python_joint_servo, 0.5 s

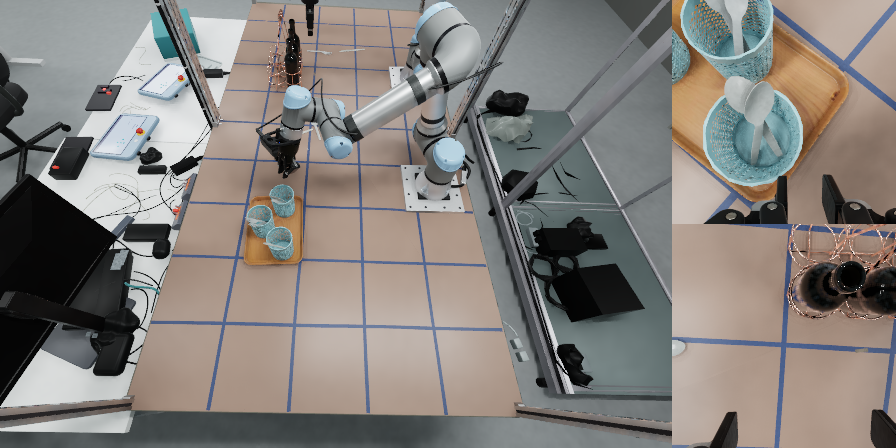R joints 91 -84 85 -95 -93 -4, 556 -245 325, 3 -4 -100, 7 -100 4, 88. L joints -74 -104 -106 -43 96 -24, 623 445 170, 23 18 -96, 65 -76 2, 27. Camera 449 1137 1026, -3 -49 -87, -100 -1 4
right.servo_j([1.591, -1.458, 1.483, -1.651, -1.627, -0.062])
right.gripper.move(0.088)
left.servo_j([-1.288, -1.813, -1.842, -0.748, 1.675, -0.420])
left.gripper.move(0.027)

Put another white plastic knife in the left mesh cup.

left.servo_j([-1.467, -2.081, -1.531, -1.135, 1.484, -0.486])
